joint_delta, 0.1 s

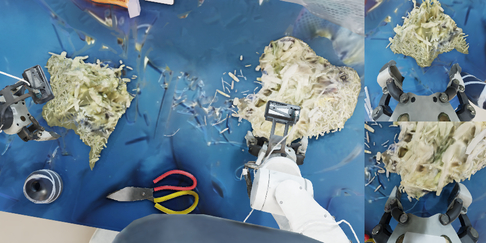R joints -81 -59 48 -106 -67 48 52, 369 -169 9, 56 -5 -83, -4 -100 4, 120. L joints 98 -20 -74 -101 49 -31 -21, 339 348 77, 36 -43 -83, -80 -59 -4, 120. Camera 194 20 1053, 17 3 -99, 16 -99 0

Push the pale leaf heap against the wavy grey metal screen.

R504490501509495510500500 L500500500500500500500501
